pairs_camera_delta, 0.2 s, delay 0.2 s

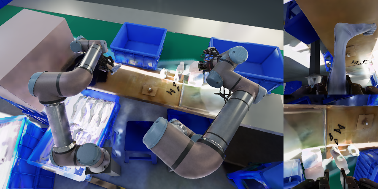R 383 -156 939, -10 4 99, -94 -34 -8, 24. L -216 -188 1132, 73 63 25, 54 -76 36, 37. Camera 1066, -1 -53 -85

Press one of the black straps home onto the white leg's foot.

R: position x=+7 y=+17 z=+121 rotation rx=-2.7 ry=-6.0 rz=+34.0 grip=+1 | L: position x=+0 y=+0 z=+0 rotation rx=+0.0 ry=+0.0 rz=-0.1 grip=-17
